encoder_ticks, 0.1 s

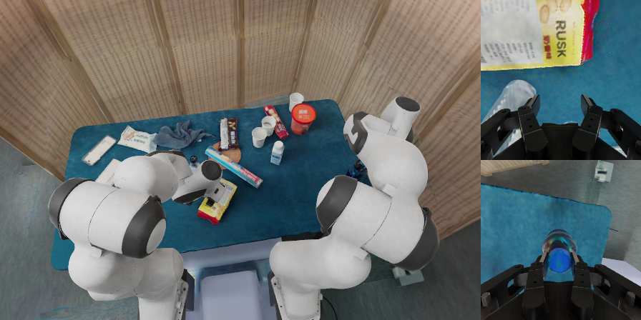R joints -10 -9 -26 -136 -5 128 -3, 380 -538 235, -1 -1 -100, -97 -26 1, 32. L joints 9 -4 -33 -161 42 154 14, 346 133 80, 17 29 -94, -85 53 1, 60. Camera -142 -26 1190, 50 -3 -87, -5 -100 1
1931,1946,1748,495,1986,3505,2014,32,2153,1999,1672,213,2531,3799,2206,60

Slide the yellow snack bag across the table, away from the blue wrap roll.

1933,1941,1747,491,1984,3506,2017,0,2153,1999,1672,213,2531,3799,2206,60
